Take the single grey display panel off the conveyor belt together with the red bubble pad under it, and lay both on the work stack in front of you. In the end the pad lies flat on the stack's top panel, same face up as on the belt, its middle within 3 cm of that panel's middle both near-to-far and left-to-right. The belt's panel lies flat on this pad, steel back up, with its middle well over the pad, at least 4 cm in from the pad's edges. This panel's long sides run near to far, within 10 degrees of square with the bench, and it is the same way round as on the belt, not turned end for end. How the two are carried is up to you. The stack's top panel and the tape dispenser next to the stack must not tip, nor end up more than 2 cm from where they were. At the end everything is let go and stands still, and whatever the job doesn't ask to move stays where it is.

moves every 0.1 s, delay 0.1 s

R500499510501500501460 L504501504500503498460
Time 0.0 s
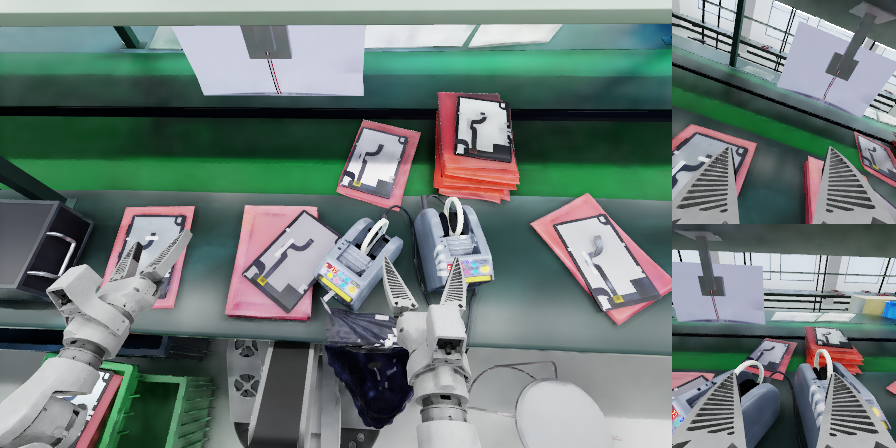C563 R535643304507534594600498493119e503584147 L403651320505540591595469509118e412605157

R500499519502499501460 L508501508500506496460
R500497530503499501460 L514501514499510494460e468528516
R499496536503499501460e518554518 L518501518499513492476e458534522
R500495527503499501460e517538513 L514501513500510496484
R499495528503500501460 L514500514500509495500
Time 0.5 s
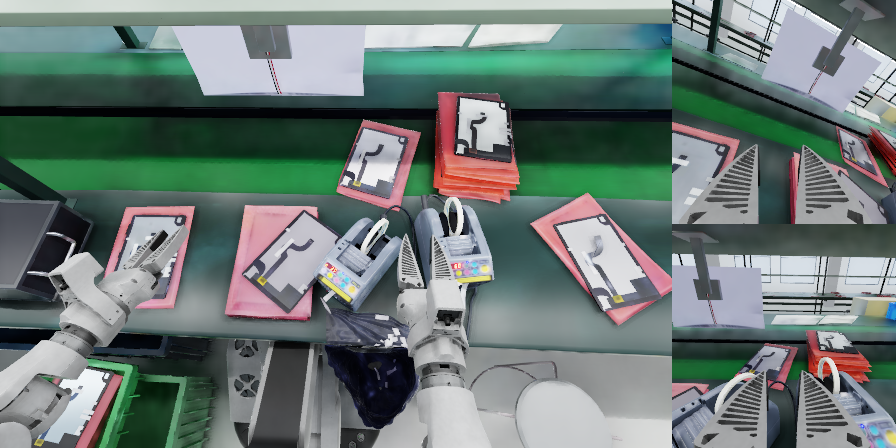C563 R535643315506532595600499494034e507600152 L408652325521541589592460497051e402614164

R501498533503503500474 L516502515499511493500
R499497531503503500494 L514501516500510494500e469522527
R500496532503503500500 L515501516500510494500e467518527
R501498535503504500500 L515504516499512494500
R501497533503504500500 L514502515499511495500
